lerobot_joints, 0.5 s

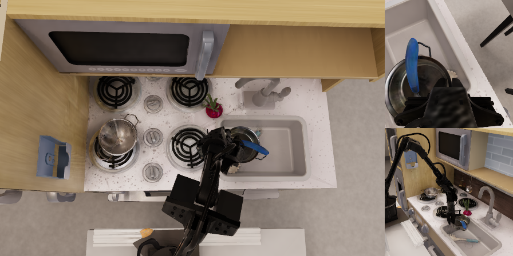R joints -20 27 28 -40 44 127, 246 -170 107, -22 -42 -88, -90 44 1, 10. Camera 149 2 917, 22 -7 -97, -1 -100 7
{"j1.pos": -19.8, "j2.pos": 27.1, "j3.pos": 27.9, "j4.pos": -39.9, "j5.pos": 44.2, "j6.pos": 126.8, "grip.pos": 18}

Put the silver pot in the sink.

{"j1.pos": -30.1, "j2.pos": 39.4, "j3.pos": 12.4, "j4.pos": -38.9, "j5.pos": 48.2, "j6.pos": 127.2, "grip.pos": 0}
